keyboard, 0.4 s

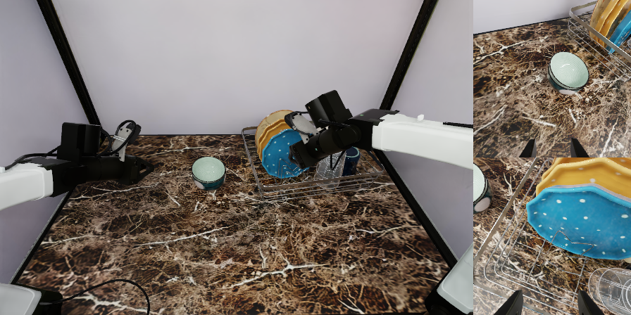R 175 475 567, -27 76 59, 84 -12 53, 49. L -243 482 524, 52 55 65, 84 -19 -51, 31. Camera 667, 0 65 76, 100 0 0

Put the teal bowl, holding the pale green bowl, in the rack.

R> a57 f17 s2 q11 l1 x1
